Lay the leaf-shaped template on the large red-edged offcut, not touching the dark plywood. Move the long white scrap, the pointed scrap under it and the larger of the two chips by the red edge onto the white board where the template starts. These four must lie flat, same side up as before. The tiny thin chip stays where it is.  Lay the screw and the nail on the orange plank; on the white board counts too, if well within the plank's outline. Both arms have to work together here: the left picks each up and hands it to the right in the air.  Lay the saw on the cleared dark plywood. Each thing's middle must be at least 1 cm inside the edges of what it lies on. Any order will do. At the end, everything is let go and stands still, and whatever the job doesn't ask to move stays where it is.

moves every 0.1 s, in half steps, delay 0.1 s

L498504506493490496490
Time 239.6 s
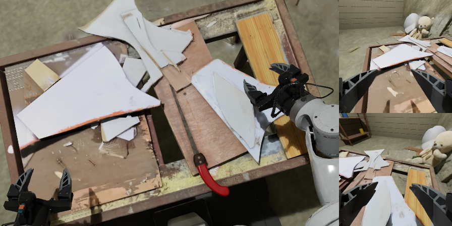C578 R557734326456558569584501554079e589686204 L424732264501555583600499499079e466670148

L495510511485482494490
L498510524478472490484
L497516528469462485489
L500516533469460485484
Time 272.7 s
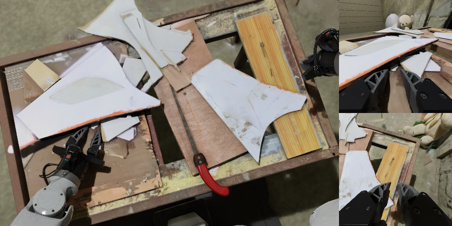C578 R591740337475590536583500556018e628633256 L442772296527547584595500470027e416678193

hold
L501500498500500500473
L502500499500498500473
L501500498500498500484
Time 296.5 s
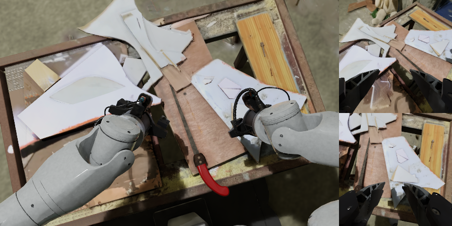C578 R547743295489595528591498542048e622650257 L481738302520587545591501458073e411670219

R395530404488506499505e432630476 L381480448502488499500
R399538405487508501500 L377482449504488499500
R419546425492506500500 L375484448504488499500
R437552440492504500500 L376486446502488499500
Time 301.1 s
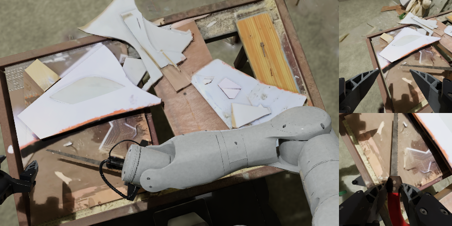C578 R471758263477597500514504599028e561679278 L406730270509582557599500484073e397614183

R450558516507458498490
R467556516507468498490
R484548512504484499490
R494538509e464482503
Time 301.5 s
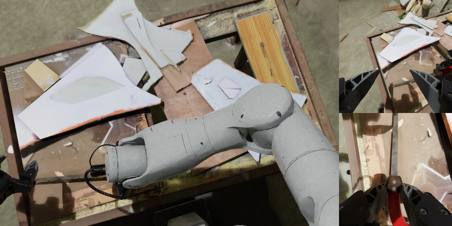C578 R463769264477597497490501600028e546671284 L406730270509582557599500484073e397614183

R498520506e478486505
R499504510
R498500508
R499500504
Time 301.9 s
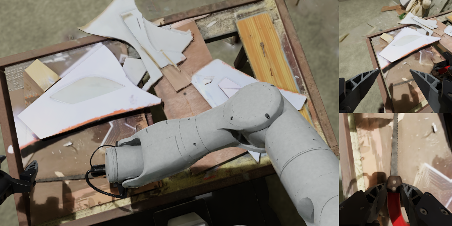C578 R463772264478597497491501600028e543670284 L406730270509582557599500484073e397614183

R497498503
R497498503
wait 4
R500500500500500500521
R500500500500500500521
R500500500500500500516
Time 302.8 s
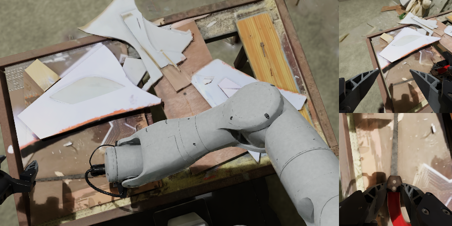C578 R463772265477597497491500600045e543670284 L406730270509582557599500484073e397614183

hold
hold
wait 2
R502478501
R502456501
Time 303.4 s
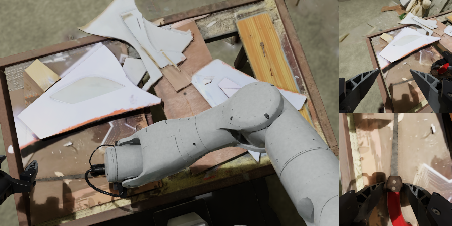C578 R463770264478597498490500600047e544669286 L406730270509582557599500484073e397614183

R505426503500500500510
R509408505500500500510e523456537
R511414505499500502516e521448539
R517428513503498503512
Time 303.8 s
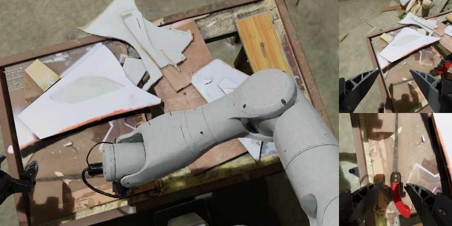C578 R465756264478597497491501600058e547664290 L406730270509582557599500484073e397614183

R518450509502498501517
R513464506500500500512e506462522
R505482503500500500506e498468516
R504494507
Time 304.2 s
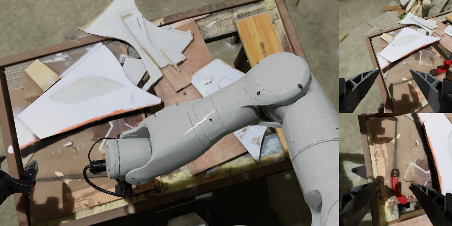C578 R468747266477597498491500600077e550657294 L406730270509582557599500484073e397614183

hold
hold
hold
hold
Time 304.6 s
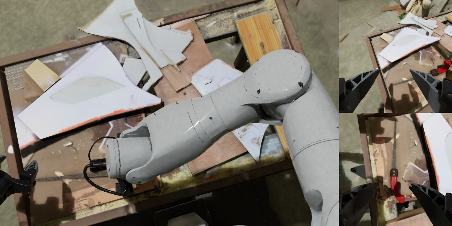C578 R468747266477597498490500600077e550656295 L406730270509582557599500484073e397614183

hold
hold
hold
hold
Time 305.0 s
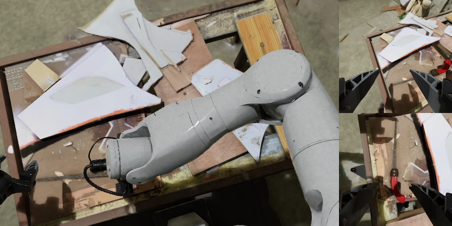C578 R468747266477597498490500600077e550656295 L406730270509582557599500484073e397614183

hold
hold
hold
hold
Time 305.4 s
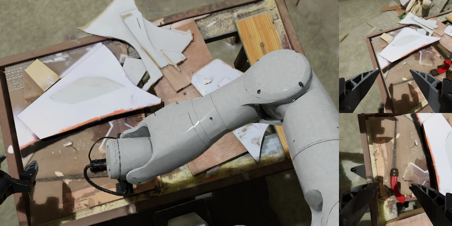C578 R468747266478597498490500600077e550656295 L406730270509582557599500484073e397614183

done
